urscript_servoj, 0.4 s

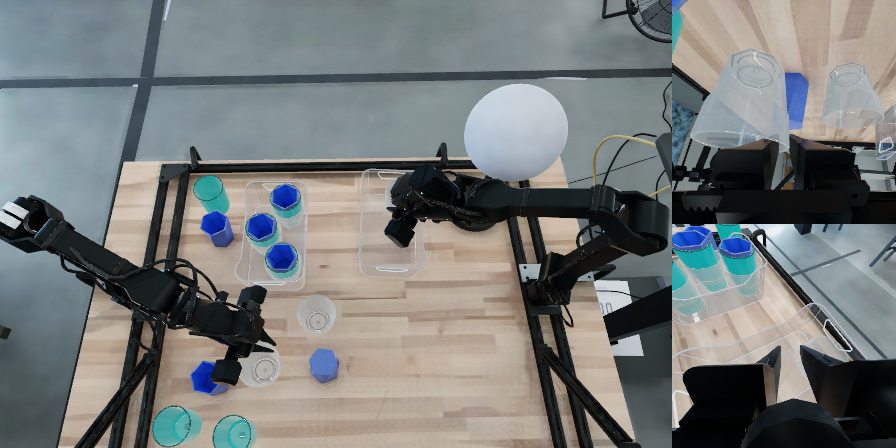R joints -22 86 53 -16 11 2, 180 -113 146, 42 55 -72, 85 -52 11, 21. L joints -26 68 37 -12 -6 -13, -133 157 145, -23 -70 -68, 97 -23 -9, 9. Camera -285 20 1018, 43 0 -90, -1 -100 -1
servoj([-0.3899, 1.4936, 0.9246, -0.2753, 0.1889, 0.0371]) # right
rq_move(188) # right
servoj([-0.4529, 1.1868, 0.6422, -0.2064, -0.1003, -0.2207]) # left
rq_move(225) # left

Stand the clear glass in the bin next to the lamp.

servoj([-0.3508, 1.4590, 0.9964, -0.3909, 0.1109, -0.0389]) # right
rq_move(164) # right
servoj([-0.3770, 1.1805, 0.7630, -0.3217, -0.1043, -0.2229]) # left
rq_move(255) # left
